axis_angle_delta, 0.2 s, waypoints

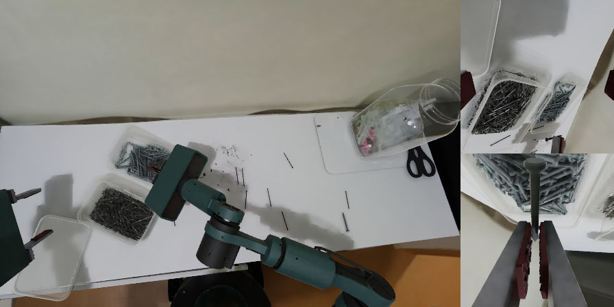R 535 155 81, 49 58 -65, -83 53 -15, 4. L 444 383 124, 45 -19 -88, 89 7 44, 86. Camera 382 38 697, 27 -12 -96, -11 -99 10

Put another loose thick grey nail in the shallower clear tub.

right position: -0.6 2.2 0.7; rotation: 0.59 -0.57 0.57 2.6; gripper: 0.0
left position: 0.0 0.0 0.0
